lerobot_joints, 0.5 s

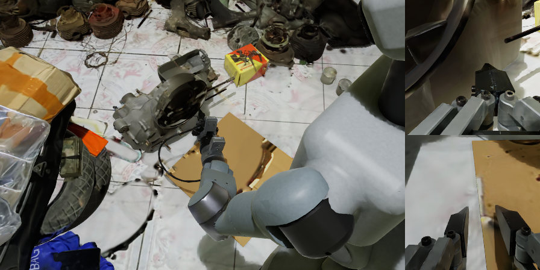R joints -80 58 -4 77 -15 24 -40, 138 -33 19, 3 81 -58, 100 0 6, 30. L joints 33 -87 58 -31 -33 -35 -22, 566 -106 91, 82 -54 -17, -57 -78 -25, 0. Camera -45 481 1321, 37 -36 -86, -70 -71 0
{"right_j1.pos": -80.0, "right_j2.pos": 58.3, "right_j3.pos": -4.4, "right_j4.pos": 76.9, "right_j5.pos": -14.6, "right_j6.pos": 24.2, "right_j7.pos": -39.6, "right_grip.pos": 30, "left_j1.pos": 32.9, "left_j2.pos": -87.0, "left_j3.pos": 57.7, "left_j4.pos": -30.9, "left_j5.pos": -33.0, "left_j6.pos": -35.2, "left_j7.pos": -22.4, "left_grip.pos": 0}

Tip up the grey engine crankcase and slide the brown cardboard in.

{"right_j1.pos": -79.9, "right_j2.pos": 58.5, "right_j3.pos": -4.5, "right_j4.pos": 76.8, "right_j5.pos": -14.4, "right_j6.pos": 24.5, "right_j7.pos": -39.6, "right_grip.pos": 30, "left_j1.pos": 33.4, "left_j2.pos": -87.2, "left_j3.pos": 57.6, "left_j4.pos": -30.5, "left_j5.pos": -33.0, "left_j6.pos": -34.8, "left_j7.pos": -21.9, "left_grip.pos": 0}
